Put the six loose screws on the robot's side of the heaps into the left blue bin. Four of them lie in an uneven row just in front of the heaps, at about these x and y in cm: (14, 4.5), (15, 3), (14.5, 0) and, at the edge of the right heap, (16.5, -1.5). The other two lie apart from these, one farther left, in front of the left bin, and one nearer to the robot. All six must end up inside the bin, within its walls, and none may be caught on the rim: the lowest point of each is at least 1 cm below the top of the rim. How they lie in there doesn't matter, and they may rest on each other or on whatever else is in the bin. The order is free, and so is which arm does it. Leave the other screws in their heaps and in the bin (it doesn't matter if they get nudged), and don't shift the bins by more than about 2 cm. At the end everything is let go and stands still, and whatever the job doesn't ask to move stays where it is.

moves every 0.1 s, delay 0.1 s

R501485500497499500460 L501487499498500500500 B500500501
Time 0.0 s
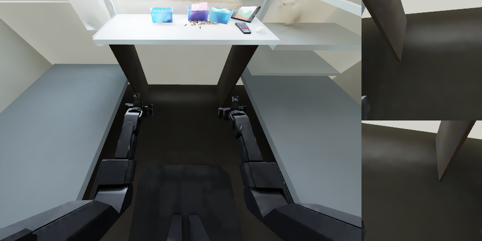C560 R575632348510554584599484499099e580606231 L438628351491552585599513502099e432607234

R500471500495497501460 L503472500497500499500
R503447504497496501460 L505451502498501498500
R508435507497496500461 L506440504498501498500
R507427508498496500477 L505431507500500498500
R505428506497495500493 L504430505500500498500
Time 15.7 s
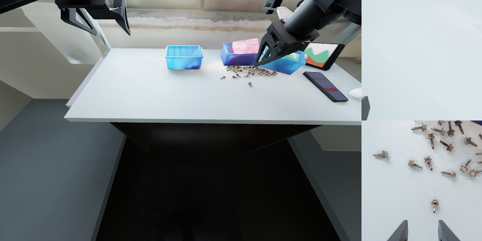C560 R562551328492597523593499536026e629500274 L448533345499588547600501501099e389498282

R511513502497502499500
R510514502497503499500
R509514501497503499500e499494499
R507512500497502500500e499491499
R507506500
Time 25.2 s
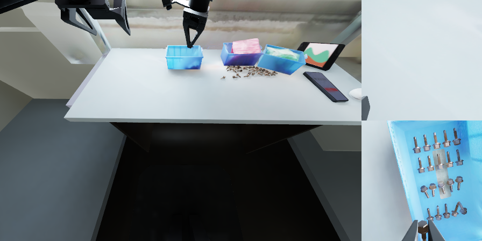C560 R504548358482598503519501598008e571485307 L448533345499588547600501501099e389498282

R486517517501499499493
R491517512
R494518510500500499493
R494515507
R493508504
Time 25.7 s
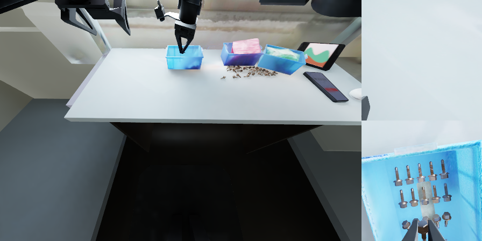C560 R499556363483598503517500599008e561490310 L448533345499588547600501501099e389498282

R497507503
R498507502
R498510501
R497510500
R497509501
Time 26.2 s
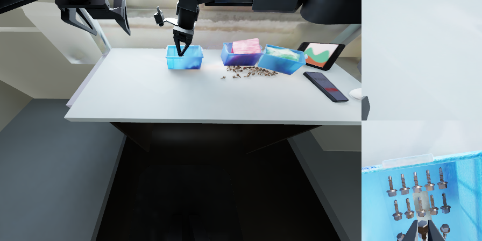C560 R499560364482598503517500599008e559492311 L448533345499588547600501501099e389498282

R498507501
R498504501500500500517
R498502500500500500517
R498501500500500499514
hold
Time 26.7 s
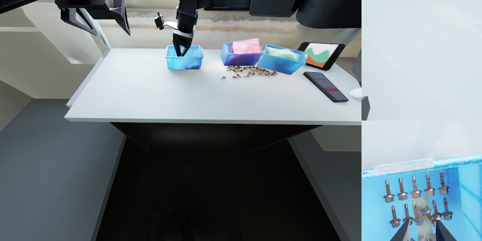C560 R498561364482598503517500599023e559494311 L448533345499588547600501501099e389498282

hold
hold
hold
hold
hold
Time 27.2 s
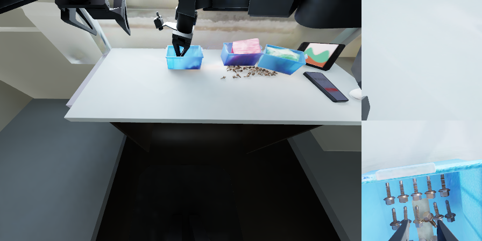C560 R498562364483598503517500599024e559492311 L448533345499588547600501501099e389498282

hold
R503483498
R505467497
R515454492501495502500
R526447488502491502500
R535460485501492503500
R533474483501493503500
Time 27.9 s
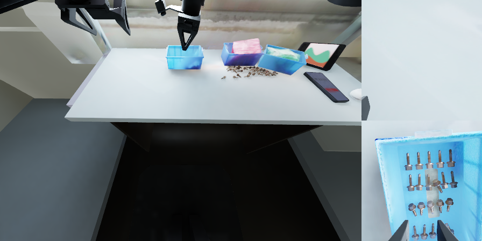C560 R509547359484599501507501600024e567485307 L448533345499588547600501501099e389498282

R529483480500493502500
R528486479501492501500e530483485
R530489480501492501500e532484484
R536493481502493499500
R535502481500493501500
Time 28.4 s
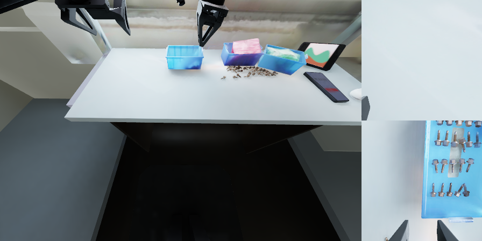C560 R520544351483599499495500600024e581480302 L448533345499588547600501501099e389498282

R534505479500493501500
R531506481501494500500
R529510479500492501500
R526514481500492501500
R522514484499494502500
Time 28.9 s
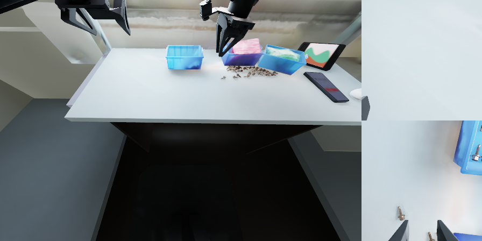C560 R537550343485599497481500598024e595483298 L448533345499588547600501501099e389498282

R515515486499495502500
R510512491500496502500
R506510491500496502500
R506508494500497502500
R504503494500498502500
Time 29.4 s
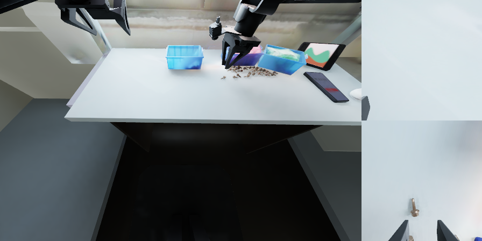C560 R541557340485599495475501597024e601488297 L448533345499588547600501501099e389498282

R503502497
R502502497
R503505497
R503505497
R502504498501499502500
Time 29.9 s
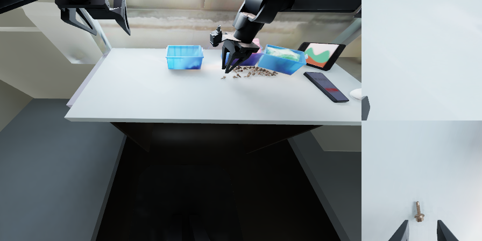C560 R542561339485599495474501597024e602490297 L448533345499588547600501501099e389498282

R502501498
R501498497
R502497498
R502496499
R502496499
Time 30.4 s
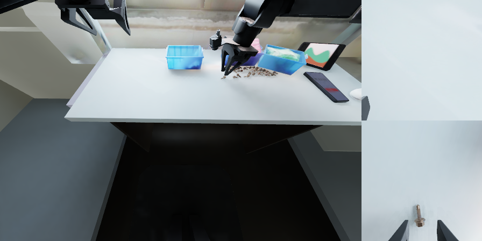C560 R542562339485599495473500596024e603492297 L448533345499588547600501501099e389498282

R502496499
R502496499
R501498499
hold
hold
hold
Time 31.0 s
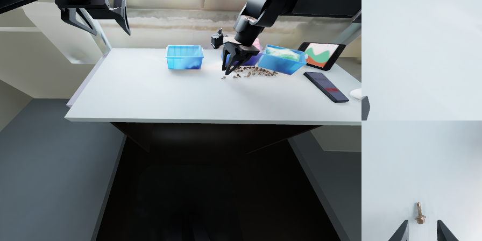C560 R542561339483599496473499596024e604492297 L448533345499588547600501501099e389498282

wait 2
R502504499
R503509499
R502508498
R500506499
R499504500
R499507500
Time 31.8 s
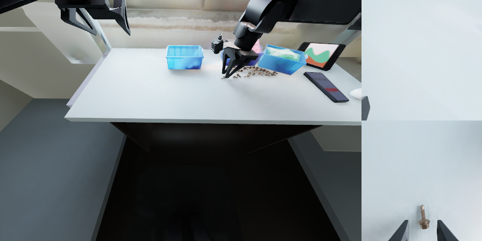C560 R543565338483599496473499596024e605495297 L448533345499588547600501501099e389498282

R500505500
R500504500
R500504501
R500504500
R500503500
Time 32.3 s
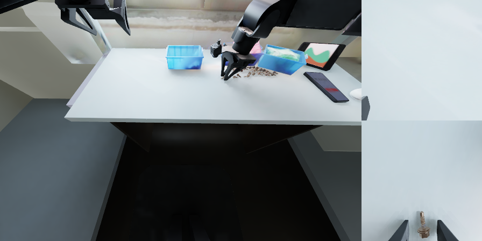C560 R543567338483599496473499596024e605496297 L448533345499588547600501501099e389498282

hold
hold
hold
R500501500499500500476
R500500500499500500476
R500500501500501500489
